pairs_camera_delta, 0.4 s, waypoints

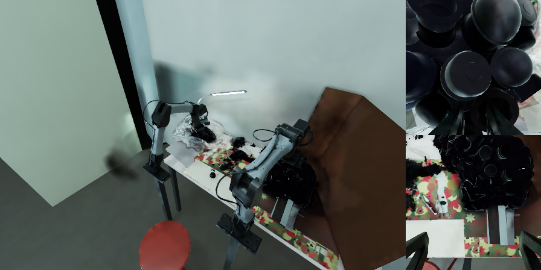R 378 112 768, 29 45 84, 79 38 -48, 98. L -28 -13 1254, 16 72 68, 55 50 -67, 26. Camera 881, 0 -79 -61

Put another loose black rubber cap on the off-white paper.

R: position x=+0 y=+0 z=+0 | L: position x=-1 y=+1 z=+0 rotation rx=-0.1 ry=-0.1 rz=+0.0 grip=-5
